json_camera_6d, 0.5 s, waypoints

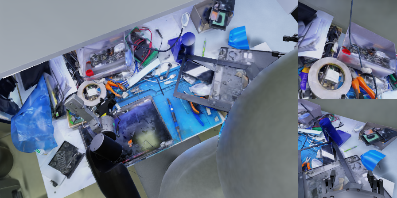R 441 -175 634, -63 -34 70, 65 -72 24, 69. L -177 -3 777, -20 -60 77, 77 -58 -25, 31. Camera 819, 0 -28 -96
{"right": {"position": [0.441, -0.175, 0.634], "rotation": [-0.423, -0.610, -0.670, 0.653, -0.718, 0.240], "gripper": 0.069}, "left": {"position": [-0.177, -0.003, 0.777], "rotation": [-0.602, -0.548, -0.580, 0.772, -0.583, -0.251], "gripper": 0.031}}

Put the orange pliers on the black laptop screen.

{"right": {"position": [0.441, -0.175, 0.633], "rotation": [-0.423, -0.610, -0.670, 0.653, -0.718, 0.240], "gripper": 0.069}, "left": {"position": [-0.151, -0.004, 0.790], "rotation": [-0.752, -0.482, -0.450, 0.627, -0.733, -0.264], "gripper": 0.031}}
